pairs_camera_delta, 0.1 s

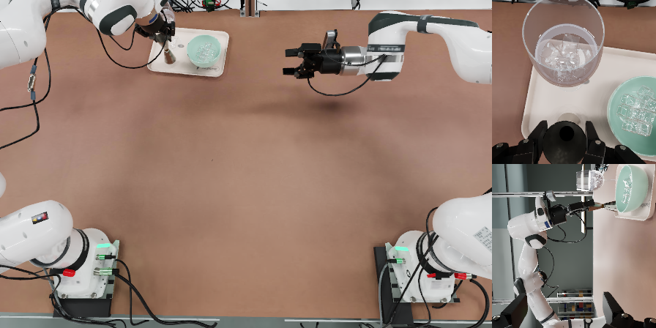R 119 -318 985, -100 2 3, 3 33 94, 86. L -300 -455 1132, 5 4 100, 100 -3 -5, 46. Camera 1060, -2 -33 -95

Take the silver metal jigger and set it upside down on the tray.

R: position x=-2 y=-2 z=+0 rotation rx=-0.1 ry=-0.5 rz=+0.6 grip=-1 | L: position x=-7 y=-7 z=+22 rotation rx=+0.8 ry=-1.6 rz=+0.5 grip=-40
